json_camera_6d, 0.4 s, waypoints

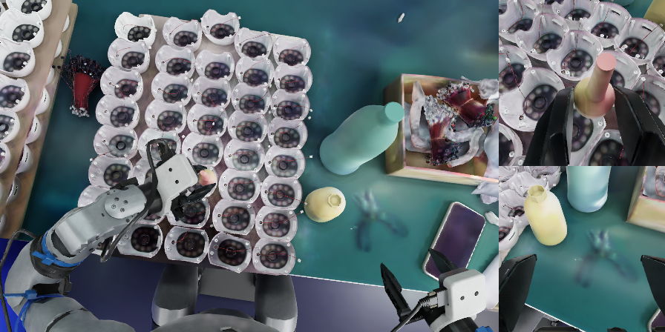R 253 152 552, -26 -64 72, 96 -24 14, 82. L -76 21 608, 69 -26 67, 50 85 -18, 29. Camera 714, 6 -21 -98
{"right": {"position": [0.253, 0.152, 0.552], "rotation": [-0.079, -0.727, -0.682, 0.962, -0.236, 0.140], "gripper": 0.082}, "left": {"position": [-0.076, 0.021, 0.608], "rotation": [0.524, -0.460, -0.717, 0.498, 0.848, -0.179], "gripper": 0.029}}

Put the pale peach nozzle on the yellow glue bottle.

{"right": {"position": [0.253, 0.152, 0.552], "rotation": [-0.080, -0.727, -0.682, 0.962, -0.236, 0.139], "gripper": 0.082}, "left": {"position": [0.084, 0.037, 0.588], "rotation": [0.640, -0.270, -0.719, 0.158, 0.962, -0.221], "gripper": 0.015}}
